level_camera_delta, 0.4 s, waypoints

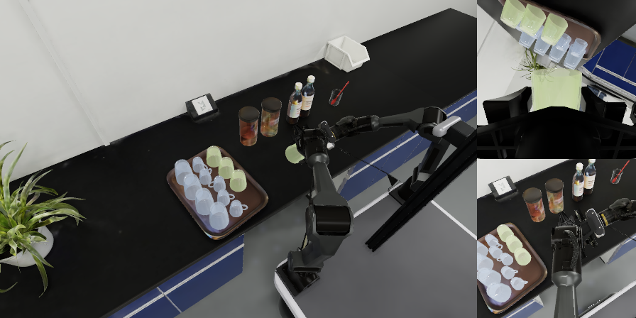R 229 797 666, -89 31 -32, 44 45 -78, 67. L 241 759 651, 12 83 55, -44 -45 78, 57. Camera 1002, 0 78 62, 100 0 0

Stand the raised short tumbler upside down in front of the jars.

R499501500500499500460 L499499500500500499526
